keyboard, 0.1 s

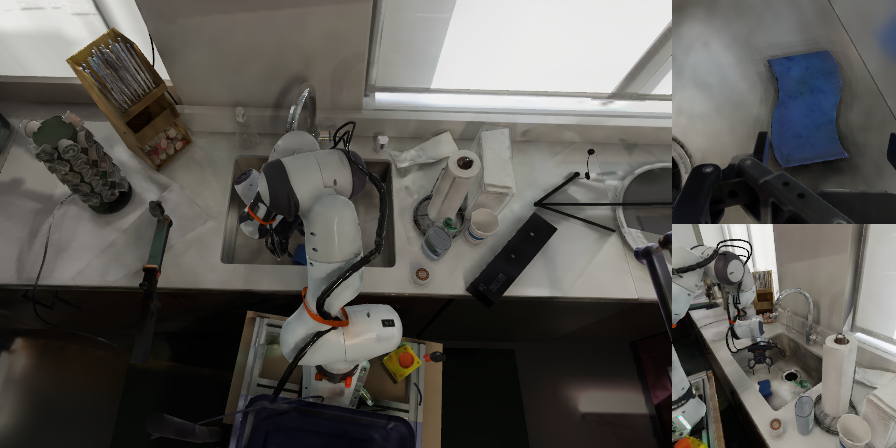R -108 1356 572, 42 87 -27, -46 -5 -89, 88. Camera 1278, 1 90 44, 100 -2 0

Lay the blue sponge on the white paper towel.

> f3 w1
